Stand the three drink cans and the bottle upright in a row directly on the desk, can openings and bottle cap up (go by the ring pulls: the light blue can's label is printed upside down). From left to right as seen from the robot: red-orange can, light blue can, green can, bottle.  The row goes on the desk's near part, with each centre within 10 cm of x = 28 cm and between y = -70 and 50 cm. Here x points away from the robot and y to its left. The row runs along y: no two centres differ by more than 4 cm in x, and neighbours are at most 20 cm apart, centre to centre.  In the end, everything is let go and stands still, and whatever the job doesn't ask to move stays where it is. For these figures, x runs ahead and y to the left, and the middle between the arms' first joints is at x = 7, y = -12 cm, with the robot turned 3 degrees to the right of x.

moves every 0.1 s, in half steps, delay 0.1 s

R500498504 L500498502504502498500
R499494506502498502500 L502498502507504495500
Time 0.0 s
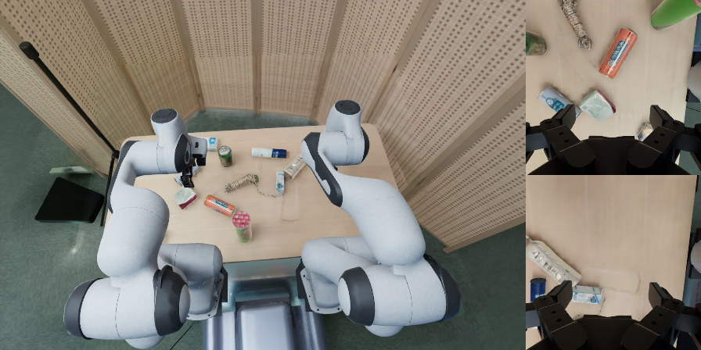C561 R558730383501600499506499400085e564645267 L433733376502600497506497400085e438645260

R496512542501484512500 L503534506508520479500
R493530578498470522500 L507572509505536462500
R490562616493456532500 L509618509500546450500
R487588643489448537500 L511650509495550445500
R486610657483444539500 L513666513491550447500
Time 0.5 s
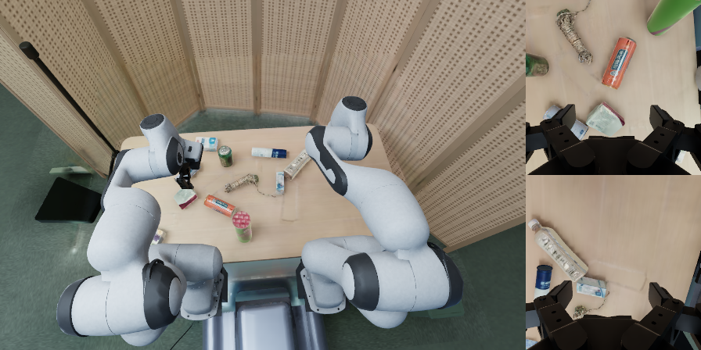C561 R557734394489599499524502403085e565642280 L434743377521598497487500401085e433643267

R488620664481444536500 L513668515488548451500
R487628666479444532500 L508662519486544459500
R487630668479444530500 L504654520485540465500
R488632662475444528500 L498634526488532475500
R486634655473444528500 L494620528489526483500
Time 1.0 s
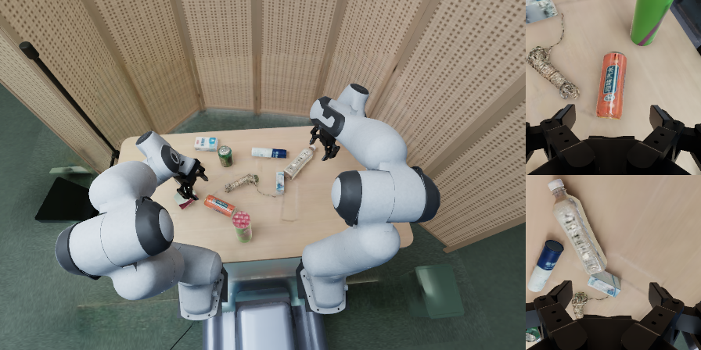C561 R555754419471594483555501416085e563642322 L437769377545587482462501408085e428639295

R489632642474450526500 L492594523493518491500
R493630630476454524500 L492570519497512494500
R495616604480464520500 L493542515498506496500
R495602582482472517500 L495522514
R495570554489484513500 L495510512
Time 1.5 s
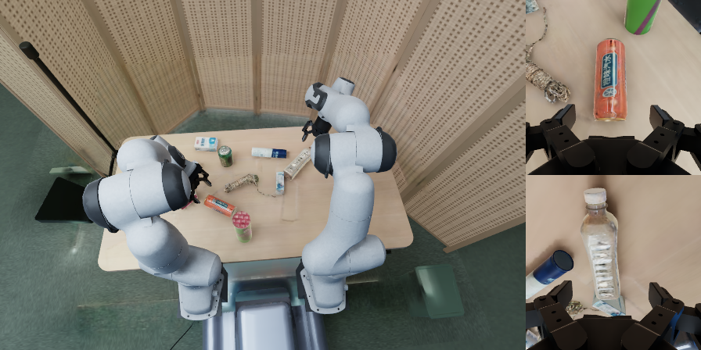C561 R554777439469587463574498433085e559660357 L436781378547585475455498411085e432640316

R495544534493490509500 L497506508
R494518520495494508500 L499506506
R493502511497496508500 L500506502
R493496505497498508500 L500506500
R494496503497500506500 L500504500
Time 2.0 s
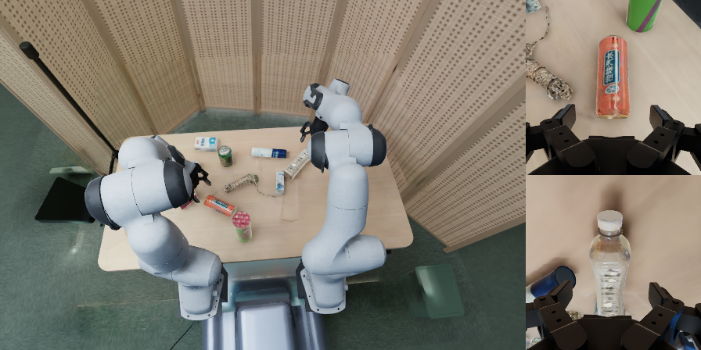C561 R554782443469586460577498436085e559669365 L436781379548584476455500411085e432641317

R496500500497500506500
R494500499495500506500
R496502500497500506500
R498504502
R500504502
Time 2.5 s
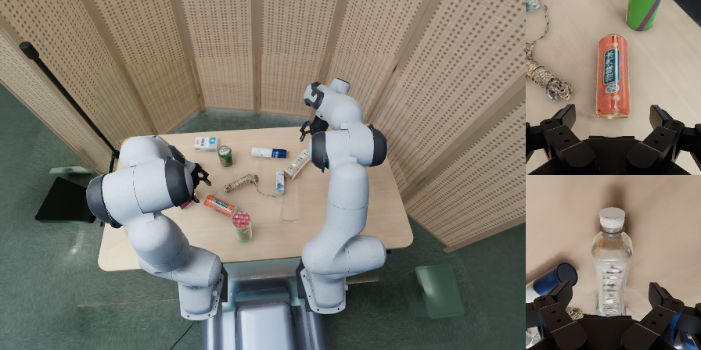C561 R554782443467585459577499436085e560669365 L436782380548584475454500411085e433641318

hold
hold
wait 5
R495512492 L510512495
R491526483 L519524492
R481554470 L536552481500498500500
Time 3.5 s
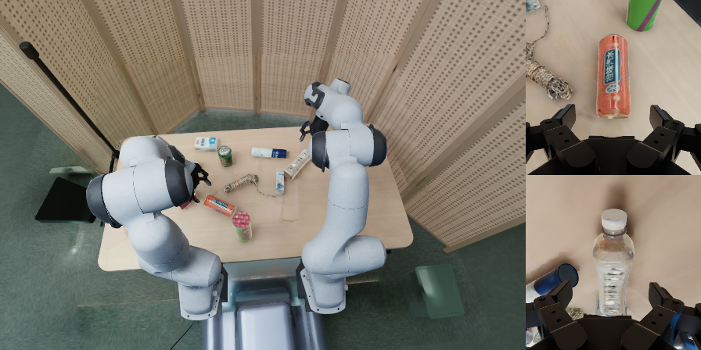C561 R553783443466584458577500436085e560670366 L436782380548584476455500411085e433642319

R472580457 L549580472
R470588455 L549592468
R470588455 L545594468499502506500
R475572464 L534580475499502506500
R481556470504502496500 L526566480501502506500
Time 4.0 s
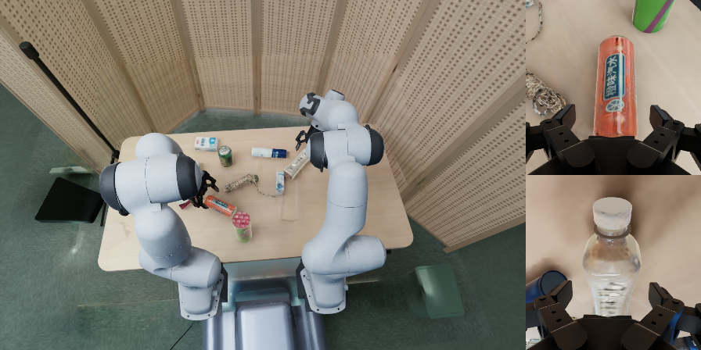C561 R548796436465583457577499437085e559672367 L445794376550584476456500410085e437644326

R489534483504502496500 L513544487
R495518490506502497500 L505526492
R500510496506502497500 L501514494
R500506496506502497500 L500508496
R500506496506502497500 L500506496
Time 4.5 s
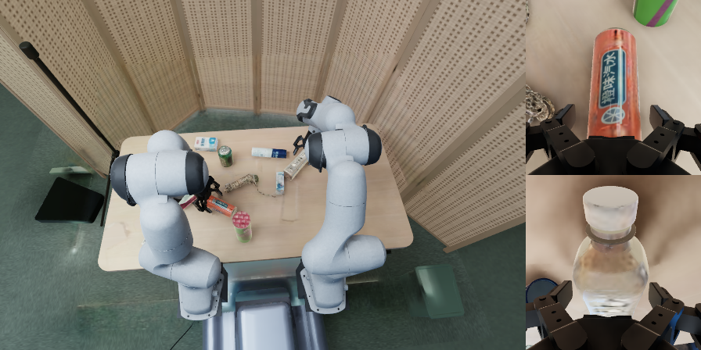C561 R547799435465583457577499436085e558673368 L447799375549584476456500410085e439646331

R501506494506500497500 L500506496
R501504492 L500506496
R499498492 L503504494
R501494494 L500502496
R500492498
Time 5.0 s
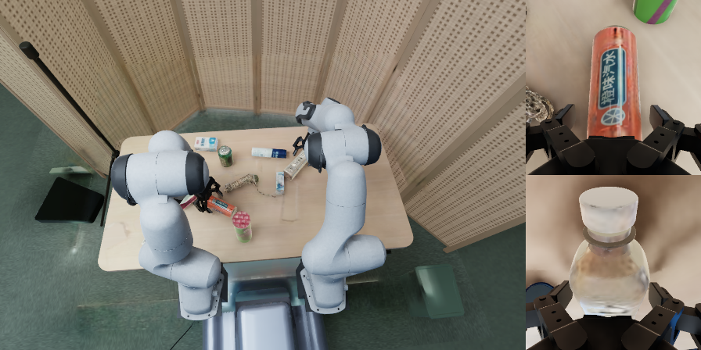C561 R546801434466585459577499436085e557672367 L447800374547585476455500411085e439646331

R504494500
R504498500
R504502500
R502504500
R500504500
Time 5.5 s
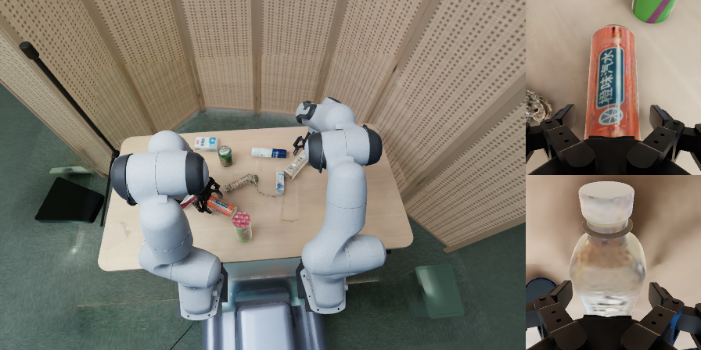C561 R547800434466585459577500436085e557671366 L446800374547585477456500410085e439646331

R500504502
R500504502
R500504502
R500504502
R502504502
R502504502
R502504502498500500460 L502498500500500500460
R500504502498500500460 L502498500500500500460
R500504504498500500460 L502500500500500500460
R500502504500500500460 L500500500500500500460
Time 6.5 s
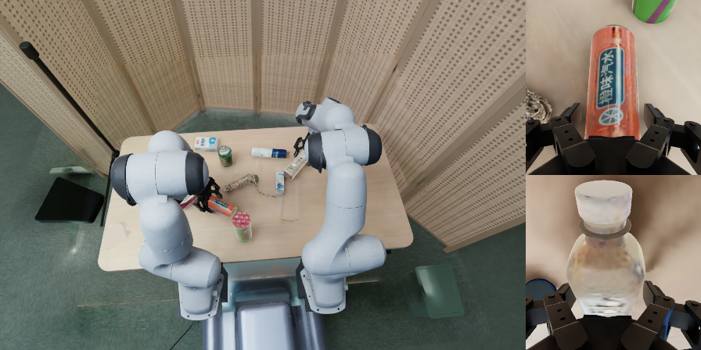C561 R547800433466585459577499436063e557671367 L447800374547585477455500410062e439646331

R499500506500500500460 L500500500500500500460
R500500504500500500460 L500502500498500500460
R500480504500500500460 L500482502498500500460
R502460502500500500460 L498462502498500500460
R511412491502506498490 L487414515500498502490
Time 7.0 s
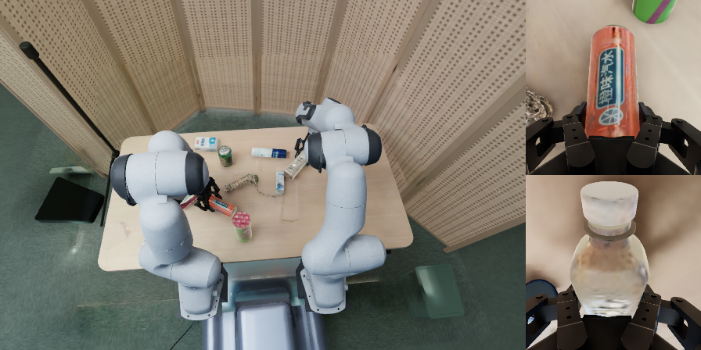C561 R547800434466585459577499436054e557670366 L447800374547585477455500411054e439645329

R522364478502510496490 L476368526501496506490
R536326451509530489490 L452334544509484517490
R549302420516546481490 L435316556516476527490
R550314392520562474490 L419328557520466542490
R545338375523572468490 L409346548521460554490
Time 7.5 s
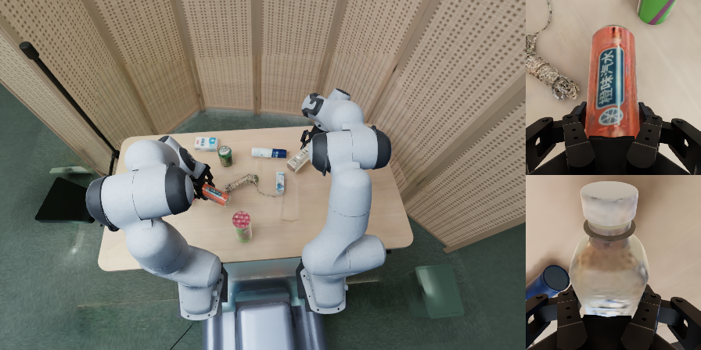C561 R555779434467590471564498423054e559658352 L437777385535593485461499408054e433640310

R532372368521576466490 L411380532521456562490
R520398369519576464490 L414408522520454568490
R511420380515572463490 L421434511516454572490
R508432392513570463490 L423448503514454573490
R504440406511568465490 L424462493509456575490
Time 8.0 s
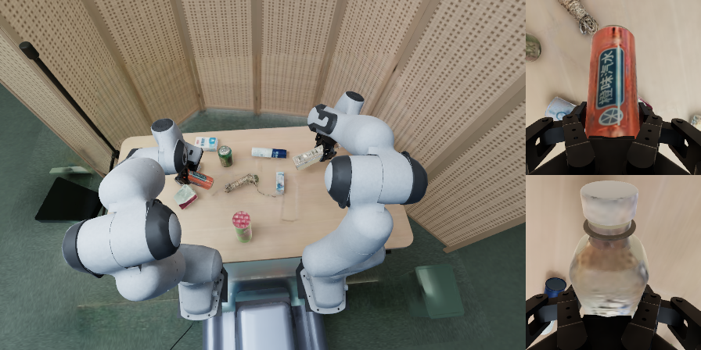C561 R562763419481598490527495404054e563641324 L421760390500600498483498401054e432638290

R503446416509566465490 L423468485507456577490
R501450422507566463490 L423476467503454579490
R505452426503566462490 L422478453499452580490
R505454426500570460490 L425488435493454582490
R505456422494572457490 L430496426489454581490
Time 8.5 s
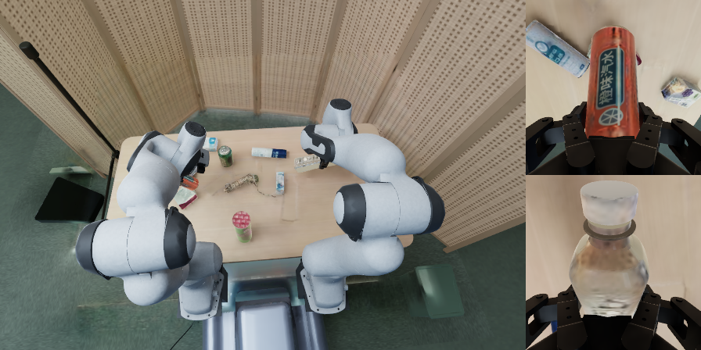C561 R561757406503600493481494402054e564638306 L407756384450586491513497401054e439638289

R505458420488576457490 L438518404485456579490
R503460422484578456490 L444534389483458575490
R499462426480578458490 L455552392487468559490
R496462435476578458490 L465562400490478543490
R489464443471576459490 L474564427496488528490
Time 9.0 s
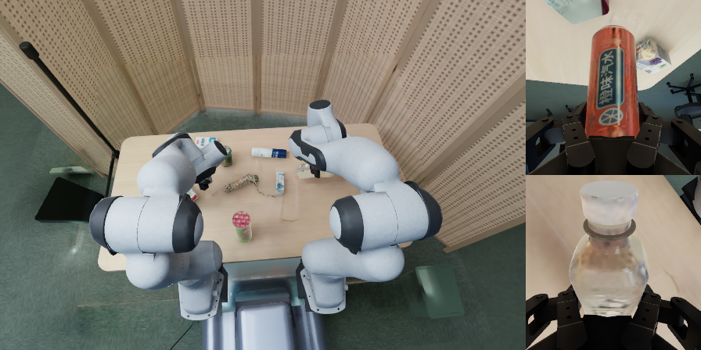C561 R559754392518596477441492420054e561638302 L400761365427561470536497407054e441638299

R482472448467576463490 L478558450498494518490
R470480451463578469490 L482550476501498512490
R460486450460578474490 L486548495503502508490
R448492451458578478490 L489544507503502506490
R440494451456578480490 L491542511503502506490
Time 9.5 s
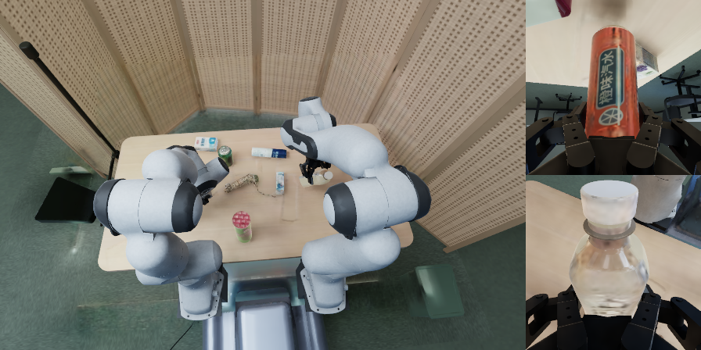C561 R552752381516583446408493462054e559639313 L398773355424555465540497408054e440639310

R424502449453578486490 L491538511503502506490
R412508448451578490490 L491534515503502506490
R398526451456566494490 L490530517503500506490
R390542454462554495490 L490528519503500506490
R409548464474534496490 L488524519504500504490
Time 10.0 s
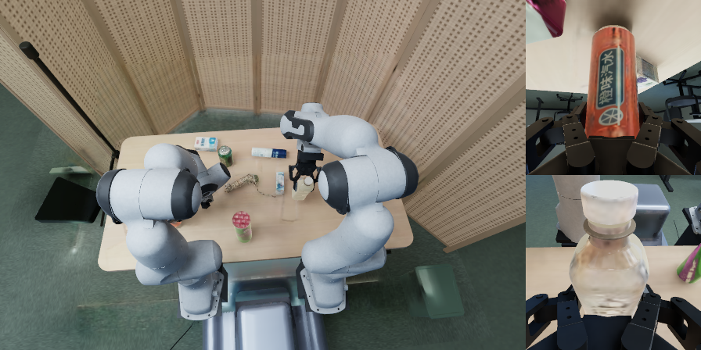C561 R537758373491567426400492505054e558642327 L398779354423554465539497408054e438640316

R428552474484518495490 L488524519504500504490
R457540484494508495490 L488516519504500504490
R475524488498506496490 L488510519504500504490
R489506491 L488508517504500504490
R495492492 L489508515504500504490
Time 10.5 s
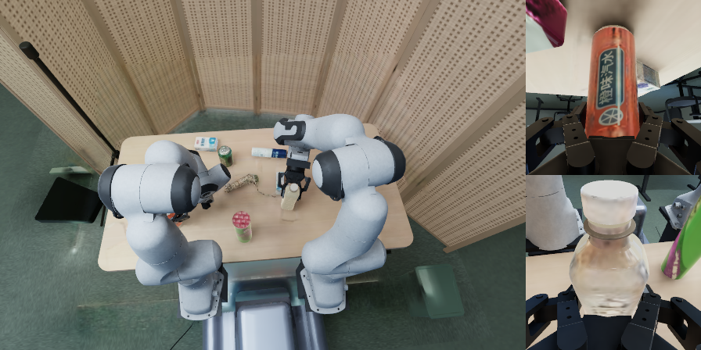C561 R527768369484560422401494515054e556646336 L398781354423554465540497408054e437641319

R497486492 L489508515504500504490
R497484492 L489508515504500504490
R497484492 L491508513
R497484492 L493508509
R497484492 L496508504
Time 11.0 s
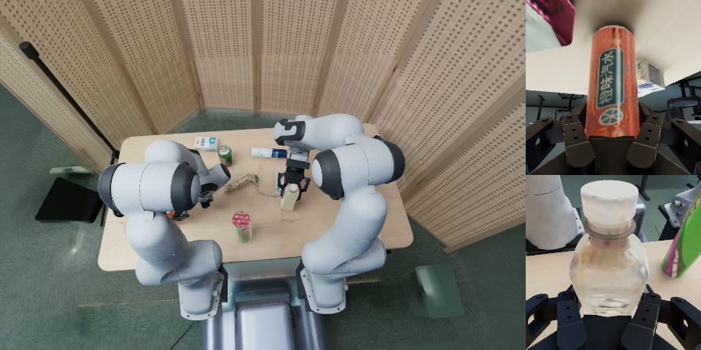C561 R527769370484560422401495516054e556646337 L397781356422553466539499408054e437642321

R499484490 L500506500
R499486490 L502506496
R501490490 L502506496
R503494490 L502506496
R503496494 L502506496
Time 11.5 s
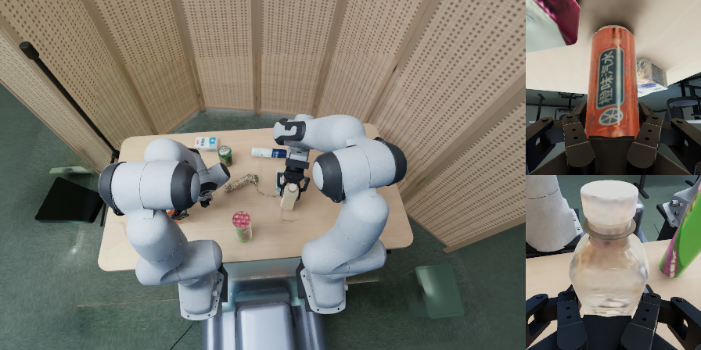C561 R526767369484561423402495517054e556645335 L397781357422553466540499408054e436642322

R502498496 L502506496
L502506496
L502506496
L502506496
L502506496
L502506496
L502506496
L502506496
L502506496
L502506496
R500508504 L502504496500500500531
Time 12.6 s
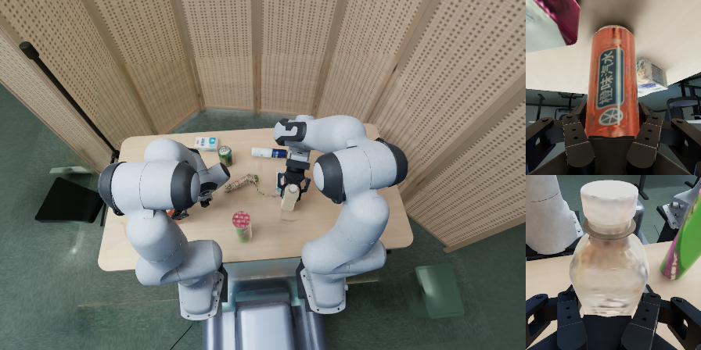C561 R526767368483561422402495517054e557645334 L397781357422553466540499408054e436642322

R500514504 L502500496500500500531
R500528504 L502500496500500500531
R500542504 L502498496500500498523
R499548506 L514482503500502498514
R499554508 L527466510
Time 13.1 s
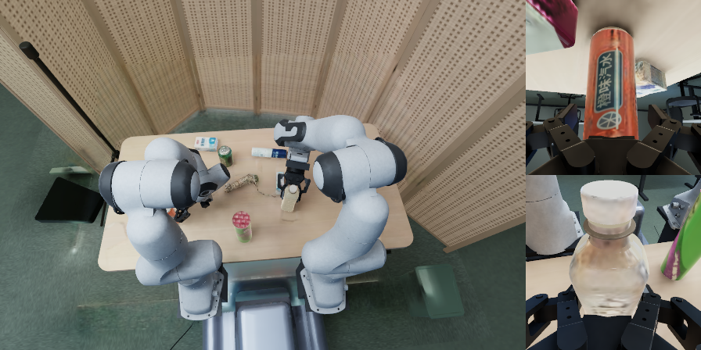C561 R527769367483560421402496518054e556646336 L397782357422553466540499408085e437642322

R499548508 L554434521
R499544508 L580402529
R499536508 L585384562503494490500
R499532510 L580380591508488483500
R499524510 L561406626515478469500
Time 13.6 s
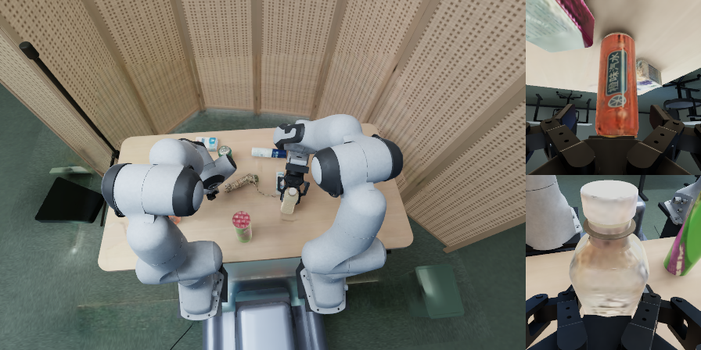C561 R527774367483559421402496518054e556647339 L407772366425556465543501410085e439641319

R499520510 L545436649518470459500
R499518510 L532472661520464454500
R499516510 L523502669521462450500
R499516510 L521534675525462450500
R499514508 L524554679526462450500
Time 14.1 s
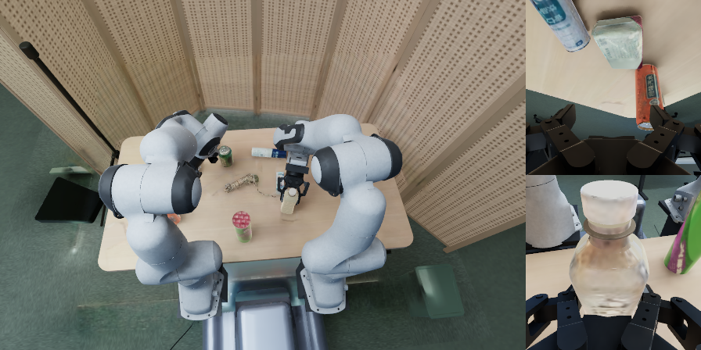C561 R527775368483560421402496518054e556648340 L411764392446576464560505420085e437642321

R500510504 L527570669526466454500
R500506502 L530574659526470458500
L529570625521478468500
L530562593516486475500
L531540557510492483500
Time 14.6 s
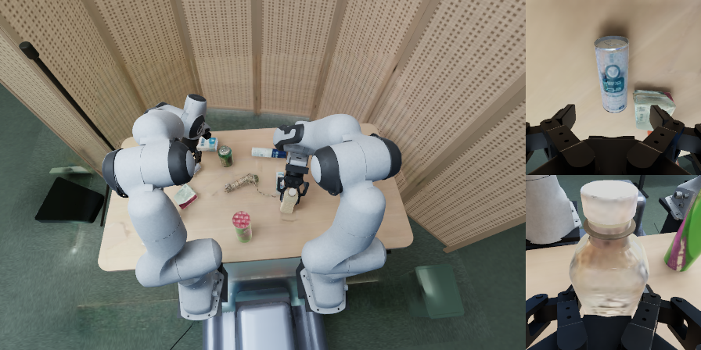C561 R526776368483560422402495517054e556648341 L410780421473591470577501436085e429652340

L533520535507496489500
L534498521505498492500
L533484515505500492500
L531478511505502494500
L531476511505502494500
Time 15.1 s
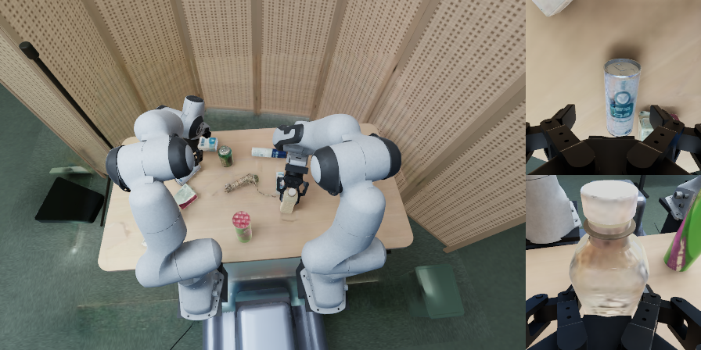C561 R526776368483560422402495517054e556648341 L410785424476592470578500438085e427656346

L531478509505502494500
L532478507505502494500
L530478505503502494500
L522480500
L510484497
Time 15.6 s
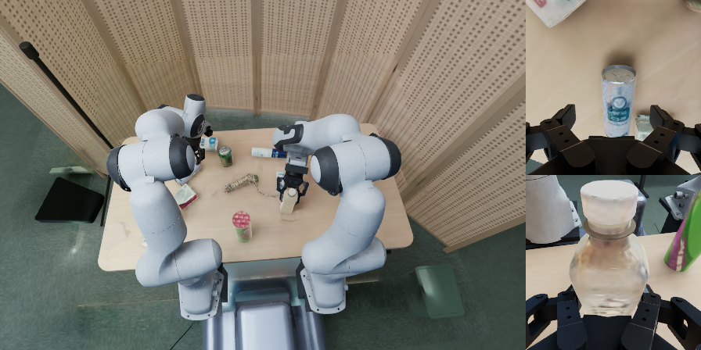C561 R526776368483560422402495517054e556648341 L414784426478593472579500438085e428656345

L503490494
L497496490
L495500488
L495502488
L495502490
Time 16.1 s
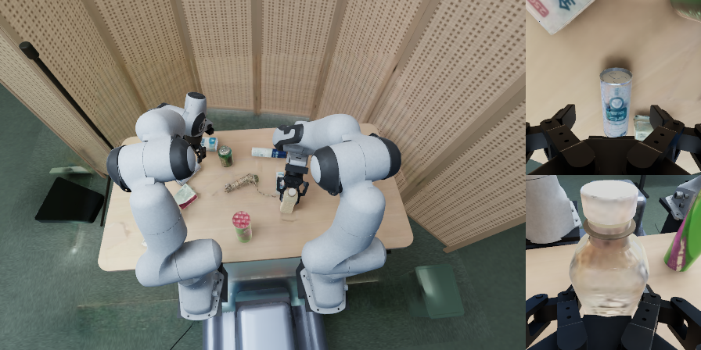C561 R526776368483560422402495517054e556648341 L415782426478594472578500437085e428655344

L497500492
L498498496
hold
hold
hold
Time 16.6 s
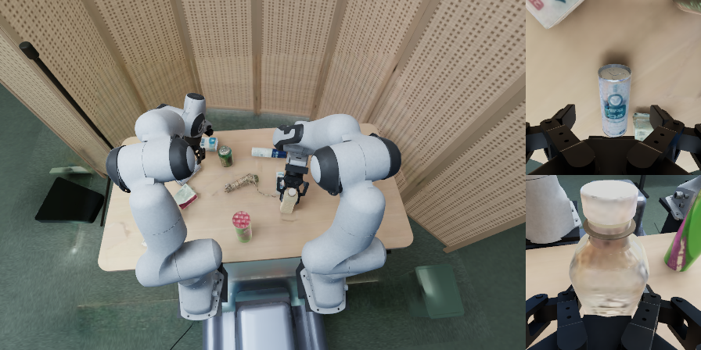C561 R526776368483560422402495517054e556648341 L414782425478593471578499437085e428655344

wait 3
L499516494
L497528488
L490558481500498500500
L484582478
L478594482
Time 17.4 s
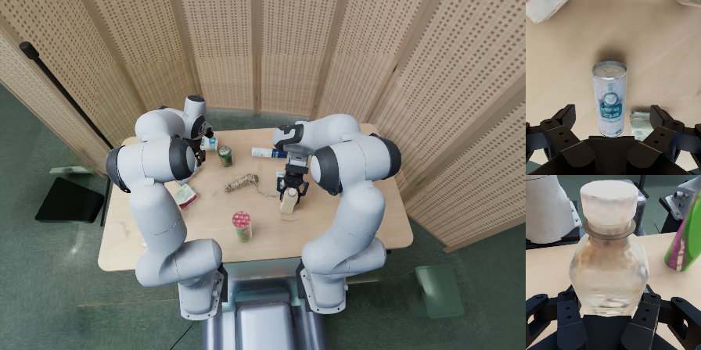C561 R526776368483560422402495517054e556648341 L414786421479593470578497437085e427656345

L473596486
L474584494506498503500
L478572500506498505500
L483550509507498507500
L487532515507500507500
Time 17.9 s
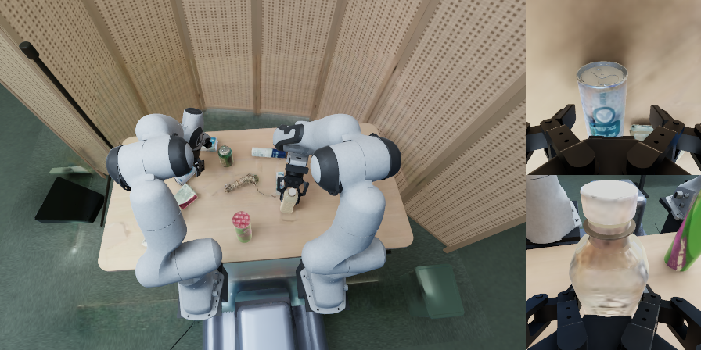C561 R526776368483560422402495517054e556648341 L412798417481593469578495438085e426658348

L488520517507500507500
L490516517507500507500
L490514517505498507500
L491514515505498507500
L491514513504498504500
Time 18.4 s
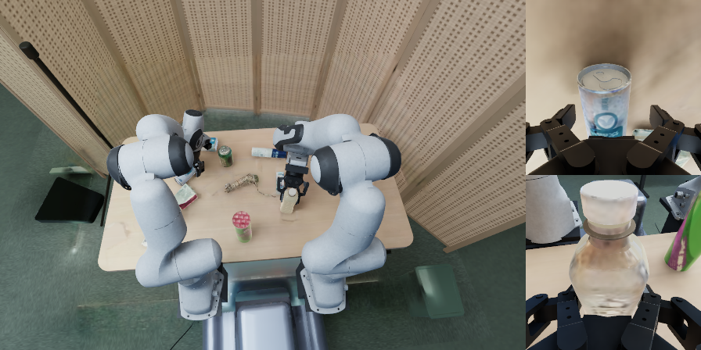C561 R526776368483560422402495517054e556648341 L411799417480593470578497438085e425659349

L495514510
L497510508
L499506508
L499500508
L499498508
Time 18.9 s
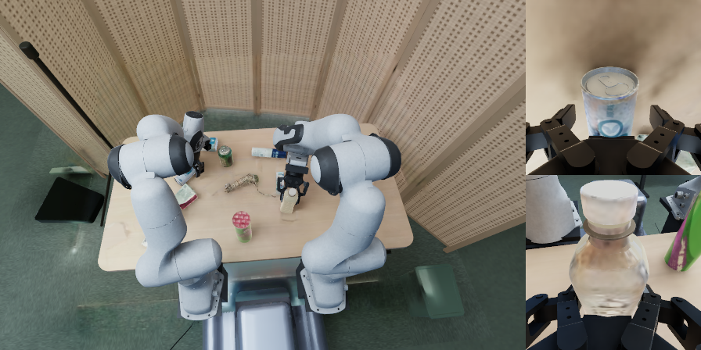C561 R526776368483560422402495517054e556648341 L410801418479593471579499439085e425660350

L500496504
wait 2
L500498496
L500498496
L500498496
L500498496
L500498496
hold
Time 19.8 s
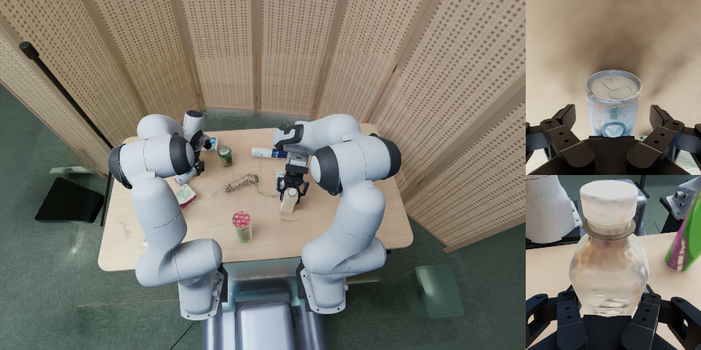C561 R527776368483560422402495517054e556648341 L410801419479593472579499439085e425660350

hold
hold
hold
hold
R500500500500500500531 L502500500500502500460
R500498500500500500531 L502500500500502500460
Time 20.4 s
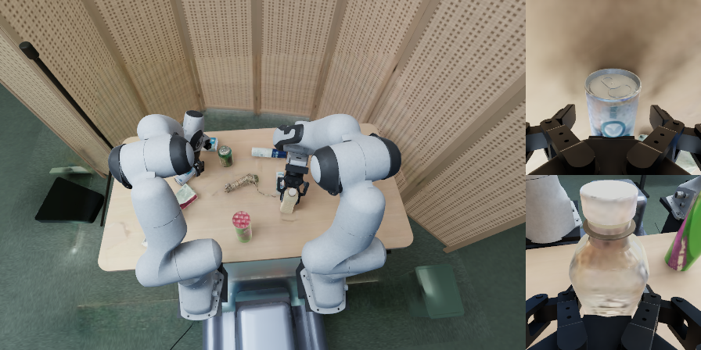C561 R527776368483560422402495517054e556648341 L410801419478593471579499439082e425660350

R500498500500500500531 L500500500500502500460
R494492495498500502524 L500500500500500500460
R493474507498500504516 L498500500500500500460
R496458522498500504507 L498502500500500500460
R500420548 L498482498500500500460
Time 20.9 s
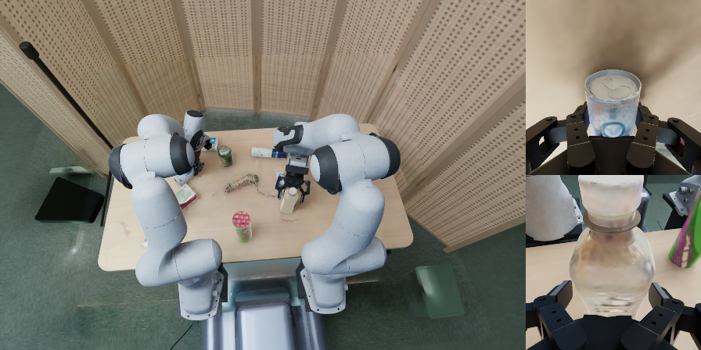C561 R527778369485561423401497517085e556648341 L410801419478593471579499438048e426660350

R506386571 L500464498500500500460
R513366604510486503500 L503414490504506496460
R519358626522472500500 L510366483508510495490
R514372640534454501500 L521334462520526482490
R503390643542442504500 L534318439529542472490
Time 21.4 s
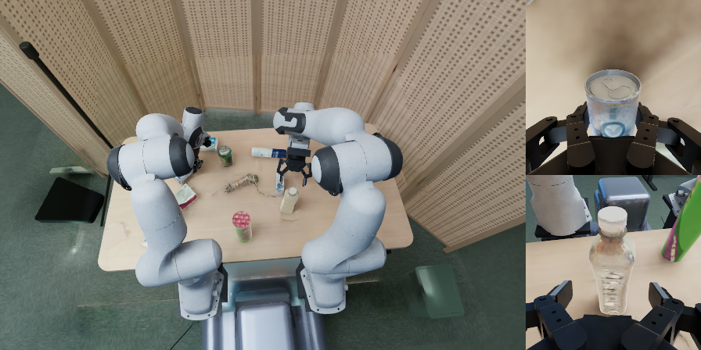C561 R530763385491567426401497510085e556648340 L410794420479594473577499436048e427657345

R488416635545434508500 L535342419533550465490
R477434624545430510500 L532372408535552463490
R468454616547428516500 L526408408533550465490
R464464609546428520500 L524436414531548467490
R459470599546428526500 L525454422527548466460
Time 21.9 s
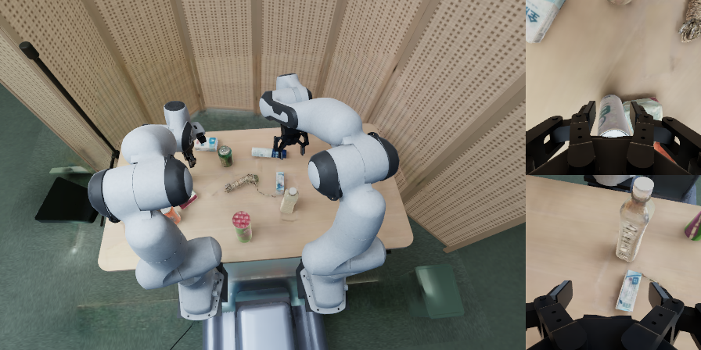C561 R527751413513588455406496465085e553647337 L418767411498600494552496415032e433641317

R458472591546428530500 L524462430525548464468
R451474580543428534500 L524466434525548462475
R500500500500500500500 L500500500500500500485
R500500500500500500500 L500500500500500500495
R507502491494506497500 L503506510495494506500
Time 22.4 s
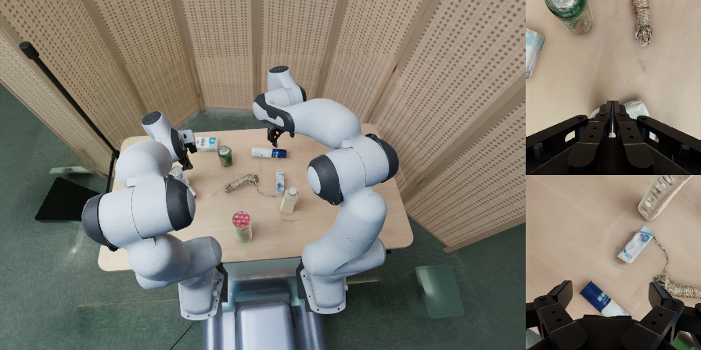C561 R521750426511597476419495442085e553646335 L420762403515599502533497406002e436638304

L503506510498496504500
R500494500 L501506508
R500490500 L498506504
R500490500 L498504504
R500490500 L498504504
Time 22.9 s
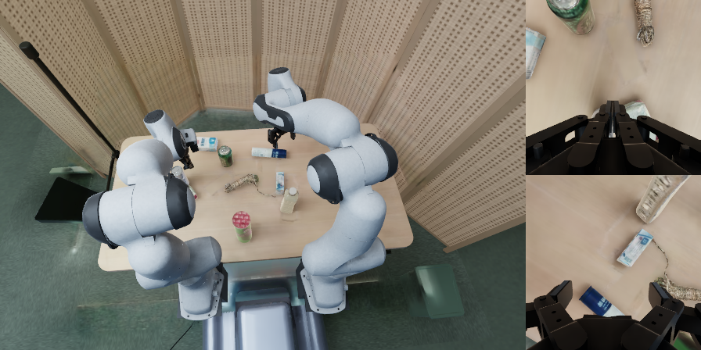C561 R521751426511596476419495442085e553646336 L421763404514599501533496406002e436638305

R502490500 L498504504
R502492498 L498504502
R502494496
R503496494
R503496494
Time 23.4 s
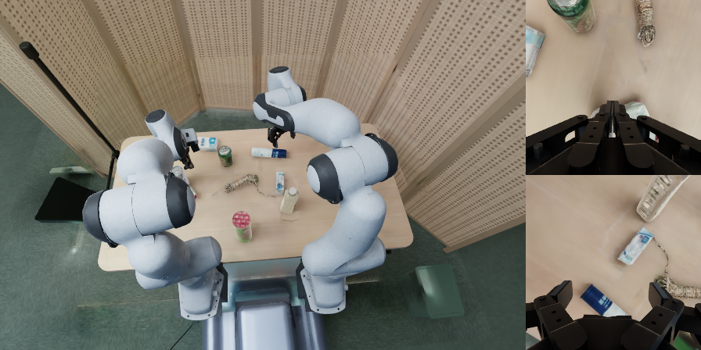C561 R521750426511596476419495442085e553646336 L421763404513599500535496406002e436638306

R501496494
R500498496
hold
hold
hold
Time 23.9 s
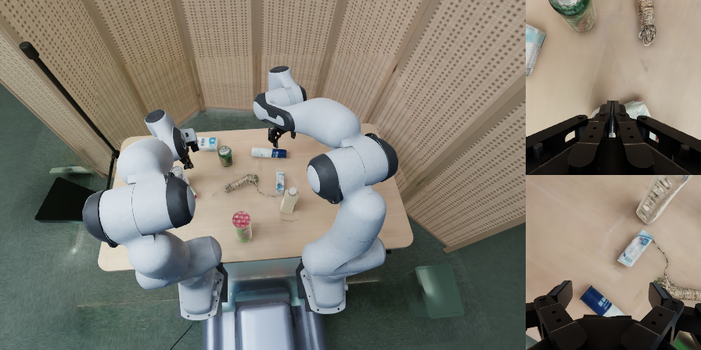C561 R522750426512596476419495441085e553646336 L421763405513599501535496406002e436638306

hold
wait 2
R494496499502498502500 L498494498500500498540
R492490501504496502500 L494486497500500496540
R463488507515482511500 L463476493508500481540
R434490514526466522500 L433466488513500465540
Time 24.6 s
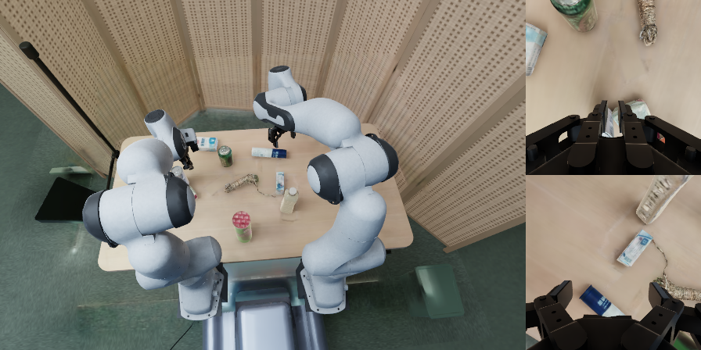C561 R521749426511597477421494440085e553645335 L420763405514599502535497406023e435638306

R406500518537454533500 L397466479519500445540
R392512513541446540500 L374472473524500434540
R389522508540444544500 L368490474528500428540
R393530507538442548500 L371512485532502429533
R401534507534444547500 L404530498527504444524
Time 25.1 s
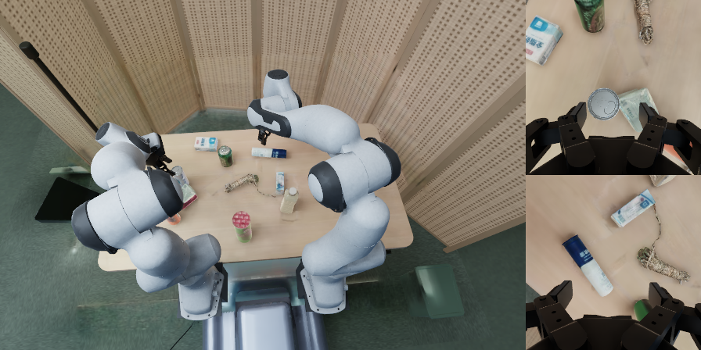C561 R501749431488599498446492416085e552644330 L397760398547587515538496407071e428640308

R409536510530448545500 L435542512524506458514
R417536513526452542500 L474536524516506473505
R418538517525454540500 L500522528514508483500
R418544521520456542500 L510502527511506489500
R416552523518456542500 L512488521509504491500
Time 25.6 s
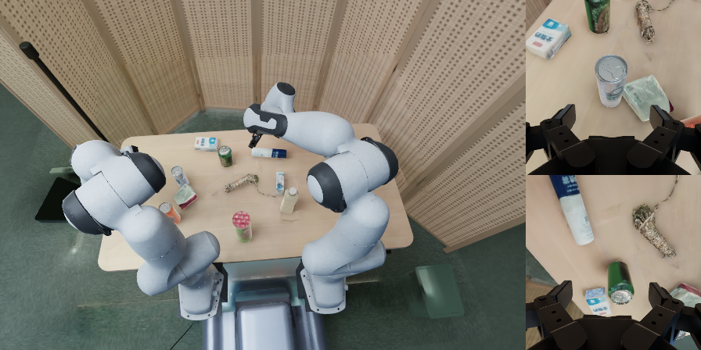C561 R486752432461592503475493403085e552644332 L387768397559578521537497407085e418643318

R414560524514456543500 L512480519509504493500
R409564532512456545500 L513480517509504493500
R421566535509462539500 L513482515509504493500
R431568532505468533500 L513482513509504493500
R452556526502480522500 L509486511507502495500
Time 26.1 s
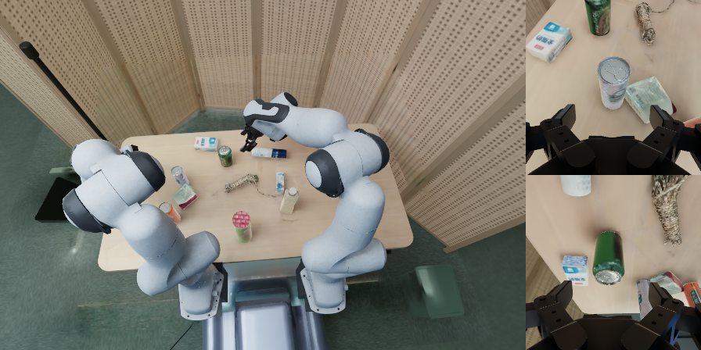C561 R472762433438578495505498400085e552651344 L388767399561577521535498406085e417644319

R466540519501488516500 L505492507
R477522514501494510500 L502496502
R481508508499498506500
R485502507
R488502505
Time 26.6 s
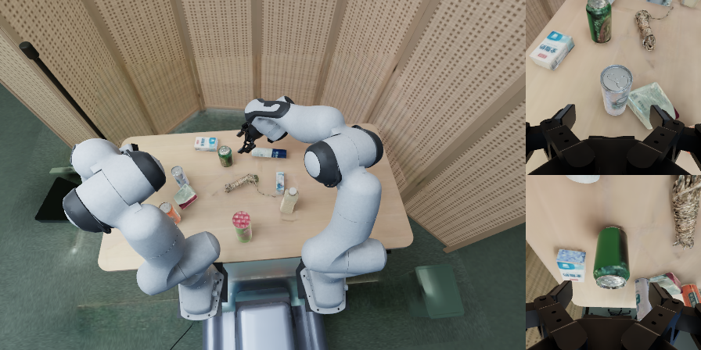C561 R469767436434575493510500401085e552656352 L389766400562575523535500406085e417644320

R490506503
R492508501
R492508501
R494506501
R496504504
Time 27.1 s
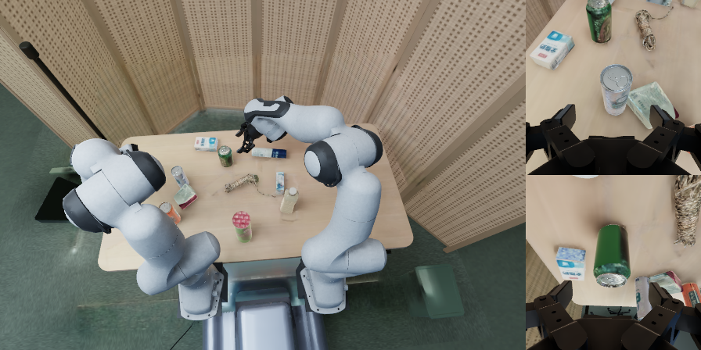C561 R468767436434574492511499401085e552656352 L389766400562575523535500406085e417644320

hold
hold
hold
hold
hold
